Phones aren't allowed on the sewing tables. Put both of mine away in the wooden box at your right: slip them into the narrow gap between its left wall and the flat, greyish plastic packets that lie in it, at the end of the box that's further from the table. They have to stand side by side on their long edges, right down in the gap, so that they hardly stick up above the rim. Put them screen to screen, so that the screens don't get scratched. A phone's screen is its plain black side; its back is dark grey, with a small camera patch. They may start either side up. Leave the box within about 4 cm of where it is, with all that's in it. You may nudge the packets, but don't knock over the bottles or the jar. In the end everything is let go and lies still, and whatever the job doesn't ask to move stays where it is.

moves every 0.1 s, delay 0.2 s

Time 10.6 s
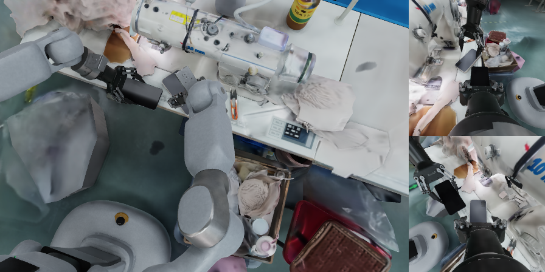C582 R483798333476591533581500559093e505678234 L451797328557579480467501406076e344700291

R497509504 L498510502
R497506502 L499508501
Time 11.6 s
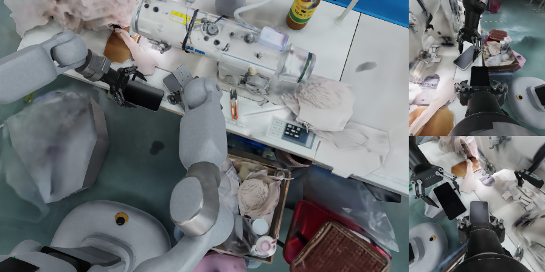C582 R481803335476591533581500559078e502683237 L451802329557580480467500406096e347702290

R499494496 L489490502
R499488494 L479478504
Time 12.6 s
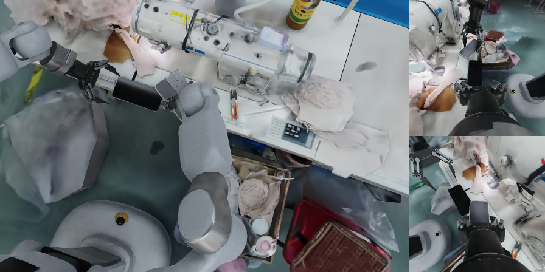C582 R475792327472591529574501567078e506671232 L428787329557580480467499406096e322693289

R492496504501493500490 L481490494
R488497502501489500490 L475488493
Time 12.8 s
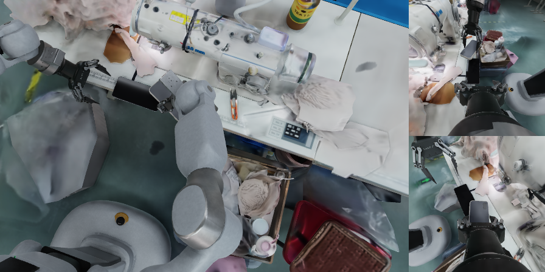C582 R472791327470591528570501572078e504670233 L422785328557580480467499405096e317692288

R483497503501487500490 L466485496
R490498502500492499490 L481491496e479500491
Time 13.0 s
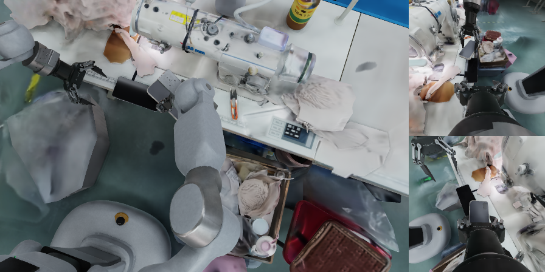C582 R470791327468591526564501577078e502670235 L417783327557580480467499406096e312690286

R491498503501493499490 L482490495e480501491
R488498502501489500490e496507504 L476487493
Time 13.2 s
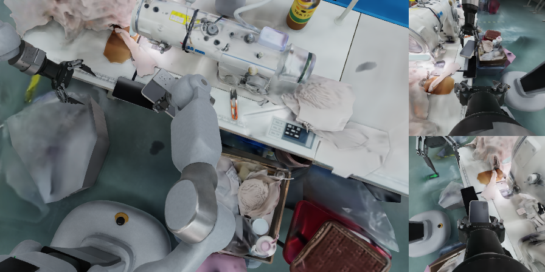C582 R466791327466591523558501581078e501670236 L412781327556580480467500406096e308689284

R484497502500488500490e495509506 L469486496
R488497504501493501490 L482489496
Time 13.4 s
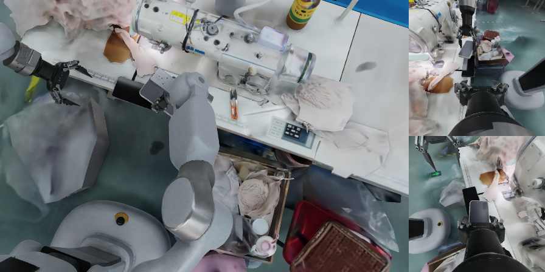C582 R464791326465592520552500586078e500672237 L406779325556580479467499406096e303689282

R490496505501494500490 L486492496
R492498503501494500490 L485492496
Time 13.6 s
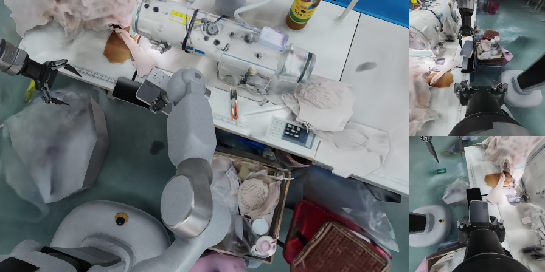C582 R461790326464591518547501588078e499673238 L402777325557580480467499406096e299688280

R491498503501494500490 L484492498
R494499501500495500490 L489494497
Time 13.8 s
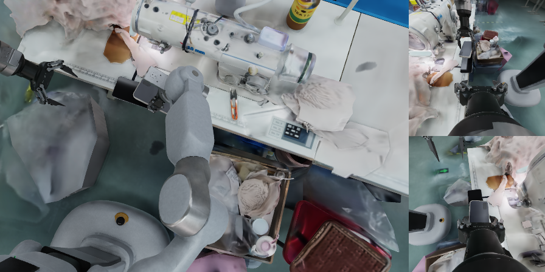C582 R459790327463591517543500590078e498673239 L399776324556580479467499406096e297687279

R495498502500496500490e500507501 L491495497
R497499503501497499490e502507500 L492496498
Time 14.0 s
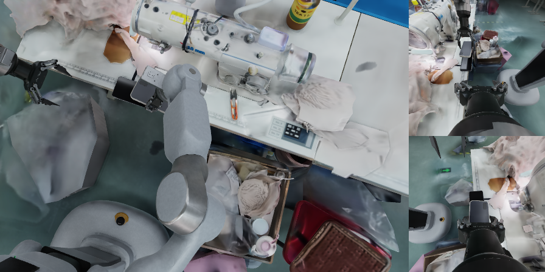C582 R458790326462591515539501592078e497674240 L396774324557580479467499406096e295687277

R496498503501498501490 L493496499
R498498502501498500490 L494496499
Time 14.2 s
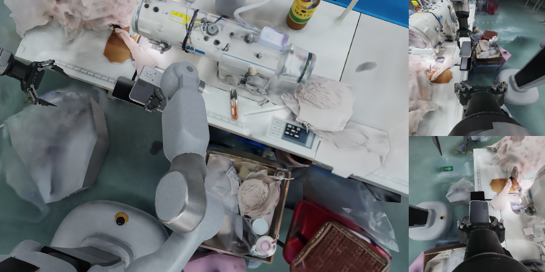C582 R457790326462591514537501593078e497675240 L394774323557580479467499406096e293686276

R498498502500498500490 L494496499
R496498503500497500490 L494496499
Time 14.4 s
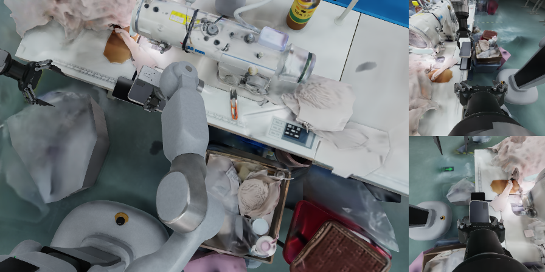C582 R457790326462591514535501594078e497675240 L393773323557580479467499406096e292686276

R498498503 L496498499
R500499502e503503498
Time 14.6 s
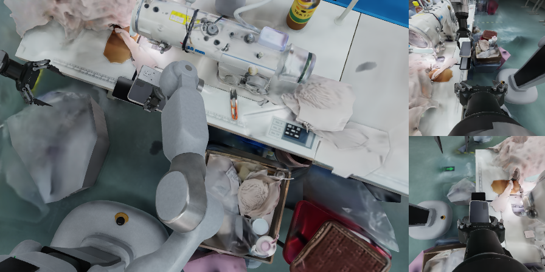C582 R456790326461591513534501594078e496676240 L392772323557580479467499406096e292686275

R501499502e504503498
R500498502
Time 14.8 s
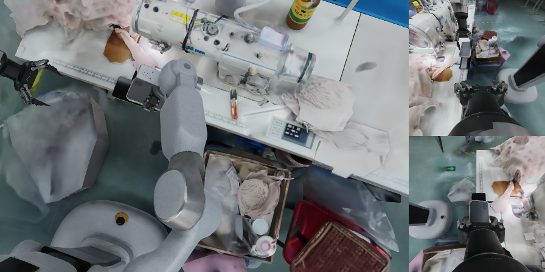C582 R456790327462592513532501595078e496676241 L391772323557580479467499406096e291686275

R501498502
R502499501
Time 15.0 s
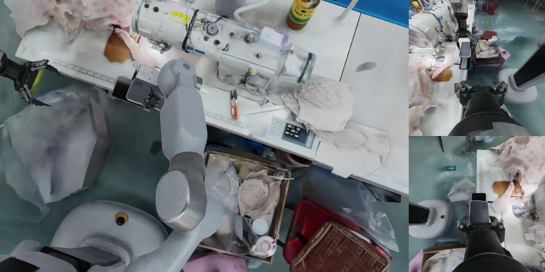C582 R455790327461591513533501594078e496677240 L392772323557580479467499406096e291686275

R501499501
hold
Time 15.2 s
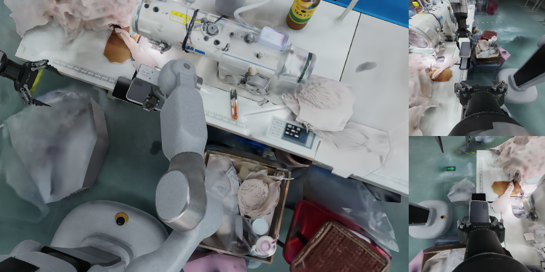C582 R455790327461591513533501594078e496677240 L392772323557580479467499406096e291686275

hold
hold
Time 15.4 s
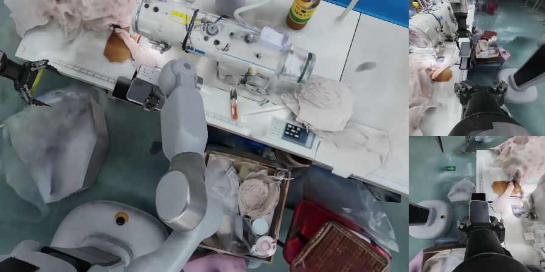C582 R456790327461591513533501594078e496677240 L392772323557580479467499406096e291686275

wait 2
R486503505
R472506510
R473505507
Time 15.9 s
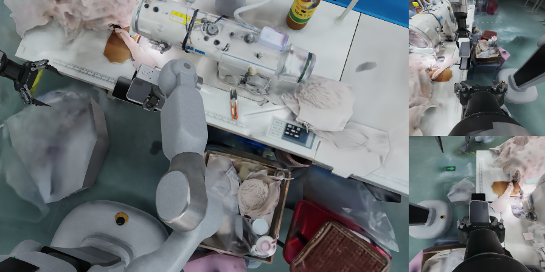C582 R455790328462592513534500594078e495677241 L392772323557580479467499406096e291686275

R476507506e493514505
R478509509e493518505
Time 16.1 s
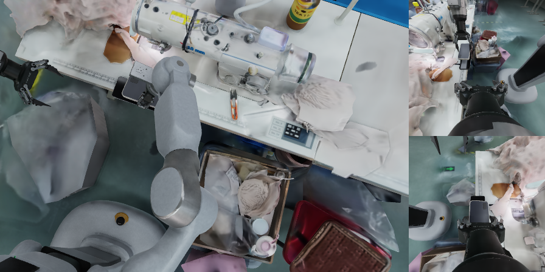C582 R448791329461591513532501595078e493679243 L392772323557580479467499406096e291686275

R475512506
R483515502
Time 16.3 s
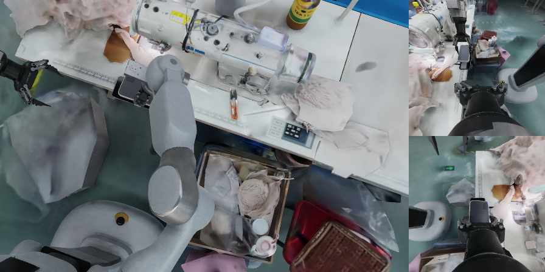C582 R446793331462592514534500594078e491682244 L392772323557580479467499406096e291686275

R495515501
R498513501
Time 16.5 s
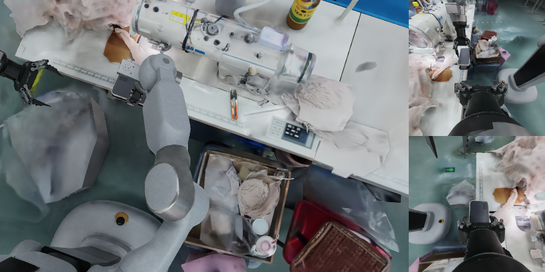C582 R442795332461591513533501594078e489685245 L392772323557580479467499406096e291686275

R498510500e502512498
R499508499e504512497
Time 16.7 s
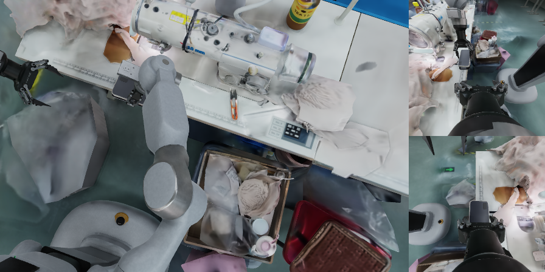C582 R442798332461591513533501594078e489687245 L392772323557580479467499406096e291686275

R497503499500501501520
R499501499500501501520
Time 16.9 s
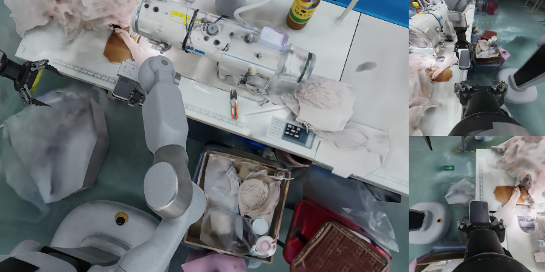C582 R441799332462591513533500595078e489689245 L392772323557580479467499406096e291686275

R498500499500500500518
R498501498500499500506
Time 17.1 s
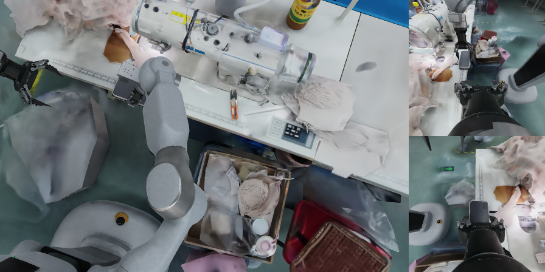C582 R442799333462591514534500594090e489690245 L392772323557580479467499406096e291686275

R498501498
R498502498
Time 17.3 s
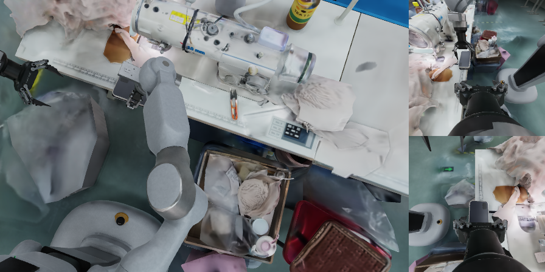C582 R442799333462591514534500594096e489690245 L392772323557580479467499406096e291686275

R499502498
hold
R506486494502500499500
R512472490504500498500
R512476490510500497500
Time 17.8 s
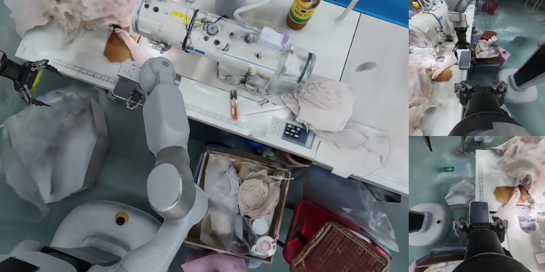C582 R441798331462591515533499594096e492687243 L392772323557580479467499406096e291686275

R504489490514500495500
R495501483515499495494
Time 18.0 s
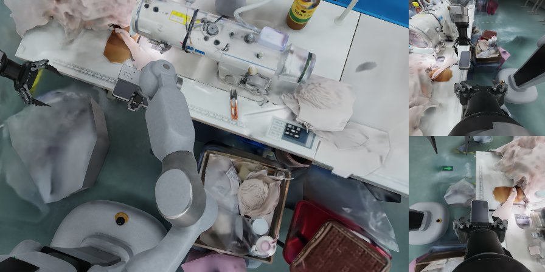C582 R446792332465591522534490594096e498683239 L392772323557580479467499406096e291686275

R493503484516499495494e528504475
R495505484516499494492e525509476
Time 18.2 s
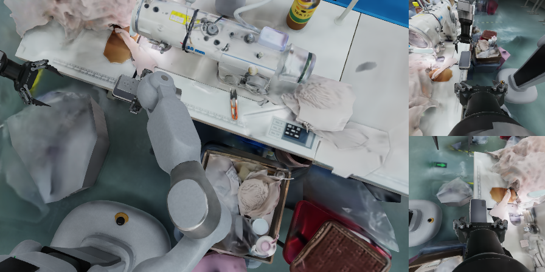C582 R446792330469589533533478592095e504681235 L392772323557580479467499406096e291686275

R493505485516499495495
R493505485517499495494
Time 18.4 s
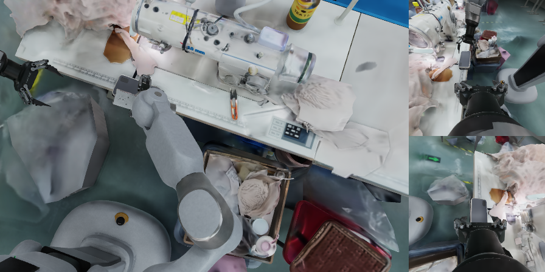C582 R446793328474586544532464588090e509682230 L392772323557580479467499406096e291686275

R496506484517500494500
R496508482516500494495
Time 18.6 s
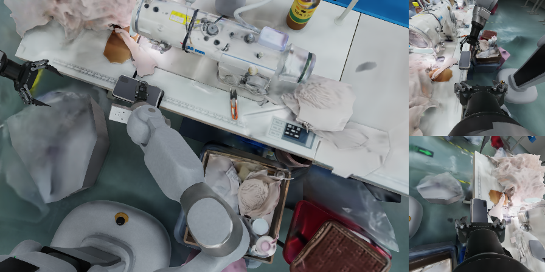C582 R445792327477580556530451582087e512684227 L392772323557580479467499406096e291686275

R495508484516499494500
R496509485516500494494
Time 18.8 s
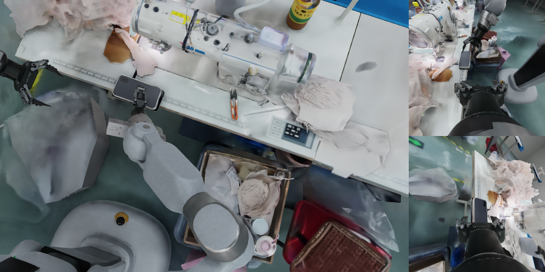C582 R445793324481573566527439575084e514687224 L392772323557580479467499406096e291686275

R497509484516500494500e500519498
R497510484515500494494e497520500
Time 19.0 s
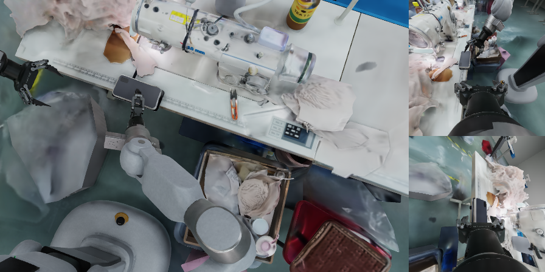C582 R445794323484564575524429566082e515691223 L392772323557580479467499406096e291686275

R498510486516500493500
R496509486516500494495
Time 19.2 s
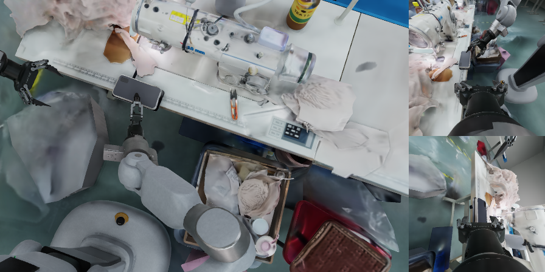C582 R445794321487555583521420556078e515696222 L392772323557580479467499406096e291686275

R497511485516500494500
R498510487516500494494e488531502
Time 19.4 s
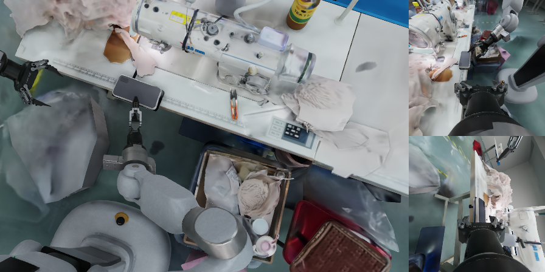C582 R444795318490544589517412545076e514702222 L392772323557580479467499406096e291686275

R499511488516500493500e486530503
R500508493509500495500
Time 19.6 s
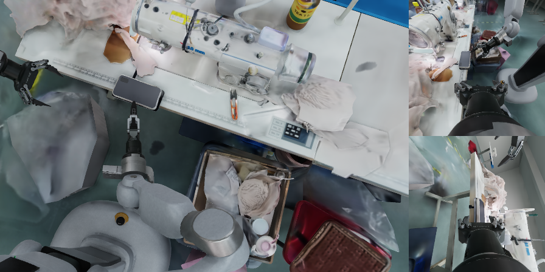C582 R444796316491532594514407533073e512708221 L392772323557580479467499406096e291686275

R501509493507500496500
R501502496512500495500
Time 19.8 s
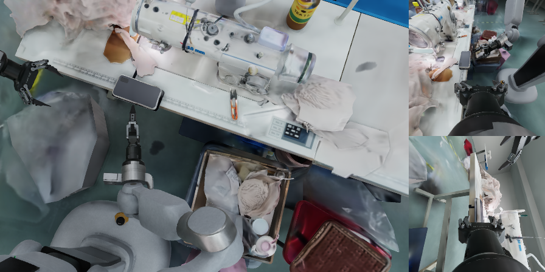C582 R443798314492526596510404526070e510713222 L392772323557580479467499406096e291686275

R500508493511501496500
R500508493510501496494e486521501
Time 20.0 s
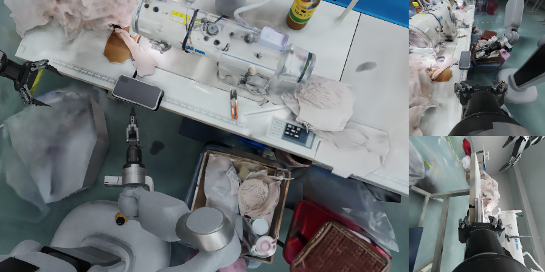C582 R443796313492517598507402517070e508717221 L392772323557580479467499406096e291686275

R501505495511501495494e486522500
R500505495511500495495
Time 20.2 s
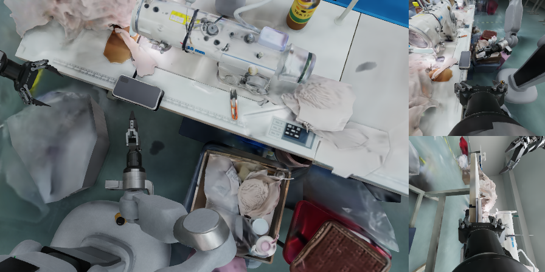C582 R443797312494509599505401510069e506722221 L392772323557580479467499406096e291686275

R501506496506500497500
R501503500
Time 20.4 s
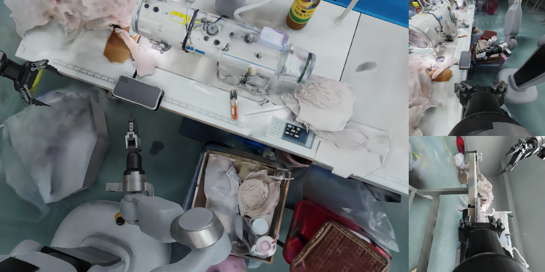C582 R443798310493501600501400502065e504726220 L392772323557580479467499406096e291686275

hold
hold
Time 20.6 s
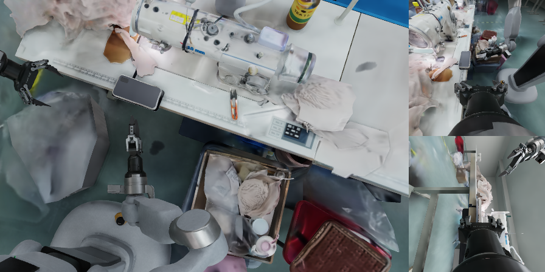C582 R443799310494500600500400500064e503728220 L392772323557580479467499406096e291686275

hold
R499499516500500500494
